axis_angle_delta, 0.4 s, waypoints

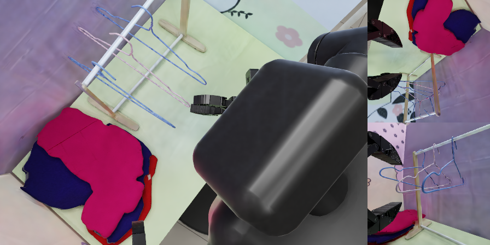R 226 -105 257, 86 51 8, 7 3 -100, 87. L 139 245 356, 61 -53 -59, 27 -57 78, 62. Camera 127 76 1012, 11 -16 -98, -82 -58 0

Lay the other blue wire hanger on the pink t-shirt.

right position: -1.5 4.2 3.1; rotation: -0.17 0.94 0.31 8.4; gripper: 8.8
left position: 0.0 0.0 0.0; rotation: -0.62 -0.15 -0.77 0.3; gripper: 6.2
